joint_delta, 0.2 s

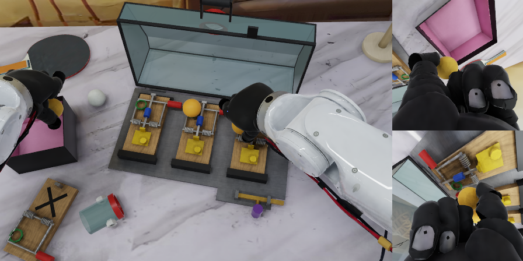R joints -57 -59 33 -85 -59 -1 31, 513 -73 73, 0 0 -100, -98 -19 0, 36, tips -61 -106 192, -48 -153 203, -50 -116 104, -25 -109 113, -14 -107 107. L joints 63 -36 -45 -97 50 19 -37, 517 307 123, 8 -9 -99, 94 33 4, 35, tips -25 113 211, -11 149 210, -23 116 122, -2 109 119, 11 106 111. Camera 158 -5 698, 47 4 -88, 2 -100 -4

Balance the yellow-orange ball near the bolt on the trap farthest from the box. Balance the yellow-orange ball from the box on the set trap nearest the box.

R529464514565502517509492t500500500i500499500m500500500r500500500 L494500514509517449535492t500500500i500500500l500500500
